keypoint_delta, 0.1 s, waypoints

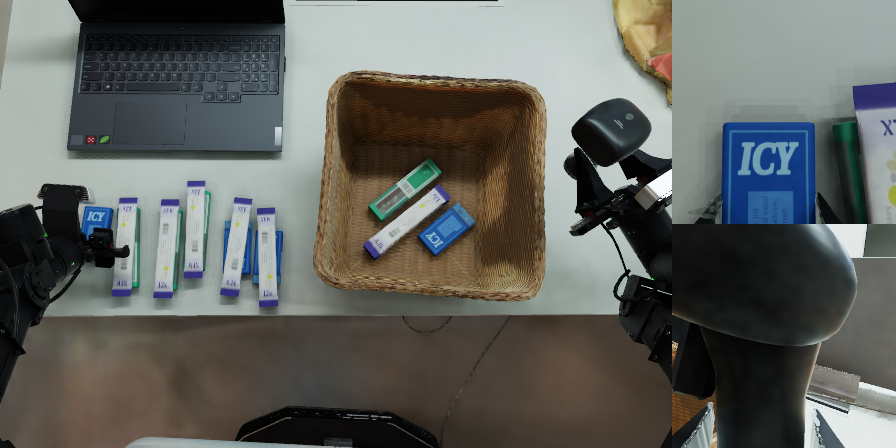R 335 689 263, -52 -17 84, 85 0 53, 46. L -388 899 193, 4 86 51, 100 -1 -7, 43. Camera 914, 0 97 23, 100 0 0

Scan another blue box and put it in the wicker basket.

R500501500539498524462499476 L513441498487502500508501497
